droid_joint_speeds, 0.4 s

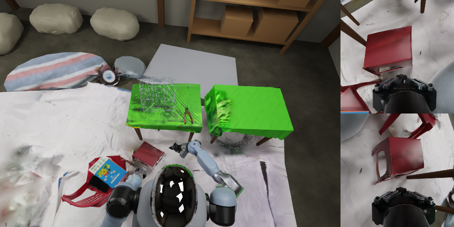R joints -40 68 -19 73 -56 27 -34, 426 35 315, 18 63 -76, 50 60 62, 0. L joints 100 -71 -24 -112 18 41 15, 228 233 316, 42 -4 -91, -53 -82 -21, 0. Camera -4 18 1773, 47 2 -88, 7 -100 1

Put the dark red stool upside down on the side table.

[0.10, 0.02, -0.17, -0.07, -0.03, -0.02, 0.02, 1.00, -0.02, -0.04, 0.03, 0.06, 0.06, 0.00, -0.02, 1.00]
